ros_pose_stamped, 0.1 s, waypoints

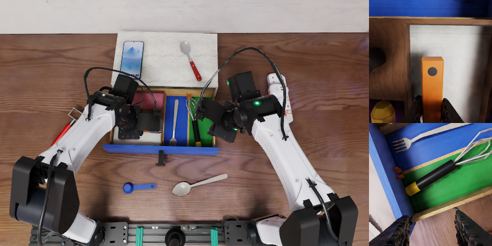R 308 -114 152, 14 39 -91, 93 -36 -1, 38. L 326 119 75, 6 -19 -98, -100 2 -6, 15. Camera 75 -21 866, 32 -1 -95, -1 -100 1
right_pose: {position: {x: 0.3076, y: -0.1141, z: 0.1518}, orientation: {x: -0.806, y: -0.553, z: -0.171, w: 0.126}}
right_gripper: {position: 0.0375}
left_pose: {position: {x: 0.3260, y: 0.1195, z: 0.0746}, orientation: {x: 0.692, y: -0.714, z: 0.090, w: 0.047}}
left_gripper: {position: 0.0152}

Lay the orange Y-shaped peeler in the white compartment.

right_pose: {position: {x: 0.3073, y: -0.1143, z: 0.1522}, orientation: {x: -0.805, y: -0.553, z: -0.173, w: 0.124}}
right_gripper: {position: 0.0383}
left_pose: {position: {x: 0.3141, y: 0.1204, z: 0.0580}, orientation: {x: 0.695, y: -0.713, z: 0.062, w: 0.068}}
left_gripper: {position: 0.0000}
